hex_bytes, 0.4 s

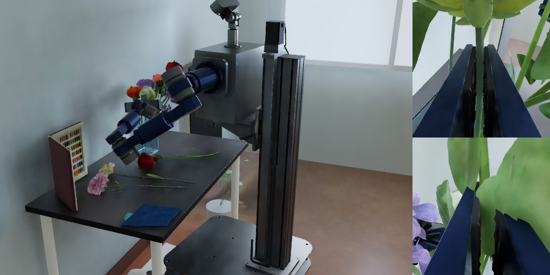R -217 557 2185, -84 -41 -35, -48 27 84, 4. L -278 615 2109, 5 31 95, 99 -11 -1, 3. Base. Camera 844, 0 34 94, 100 0 0

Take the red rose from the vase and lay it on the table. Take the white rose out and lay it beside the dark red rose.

9318117B4800800800FDF800800800800800800FD7800800800
